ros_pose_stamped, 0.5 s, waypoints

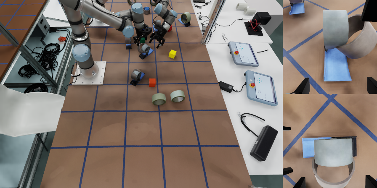R 434 -135 113, 10 2 -100, -72 -69 -9, 88. L 532 -95 44, -55 -52 -66, -69 72 1, 88. Camera 430 -1154 989, -1 50 -86, 100 0 -1
right_pose: {position: {x: 0.4336, y: -0.1349, z: 0.1126}, orientation: {x: -0.918, y: 0.393, z: -0.040, w: 0.030}}
right_gripper: {position: 0.0884}
left_pose: {position: {x: 0.5322, y: -0.0953, z: 0.0440}, orientation: {x: 0.340, y: -0.844, z: 0.152, w: 0.385}}
left_gripper: {position: 0.0883}

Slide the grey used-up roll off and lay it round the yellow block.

right_pose: {position: {x: 0.4335, y: -0.1350, z: 0.1127}, orientation: {x: -0.918, y: 0.393, z: -0.039, w: 0.030}}
right_gripper: {position: 0.0883}
left_pose: {position: {x: 0.5077, y: -0.1166, z: 0.0163}, orientation: {x: 0.339, y: -0.845, z: 0.152, w: 0.385}}
left_gripper: {position: 0.0882}
